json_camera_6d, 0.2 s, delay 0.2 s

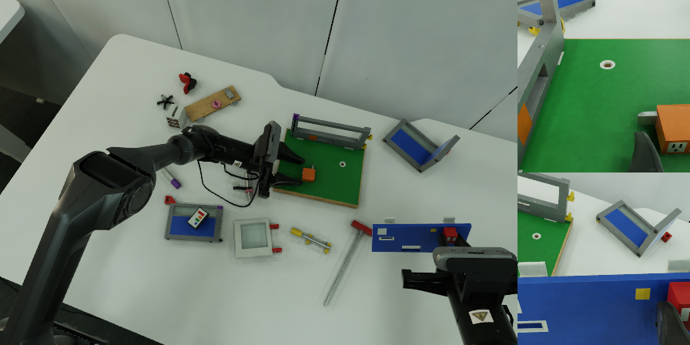R 302 111 521, 17 -58 80, 97 -5 -25, 16. L 88 -3 758, 93 27 26, -16 91 -38, 47. Camera 733, 0 -40 -92
{"right": {"position": [0.302, 0.111, 0.521], "rotation": [-0.179, -0.816, -0.550, 0.968, -0.048, -0.245], "gripper": 0.016}, "left": {"position": [0.088, -0.003, 0.758], "rotation": [0.341, -0.312, -0.887, -0.160, 0.910, -0.382], "gripper": 0.047}}

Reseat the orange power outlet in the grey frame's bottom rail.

{"right": {"position": [0.302, 0.111, 0.521], "rotation": [-0.181, -0.815, -0.551, 0.968, -0.048, -0.246], "gripper": 0.000}, "left": {"position": [0.099, 0.000, 0.759], "rotation": [0.335, -0.314, -0.889, -0.166, 0.909, -0.383], "gripper": 0.048}}
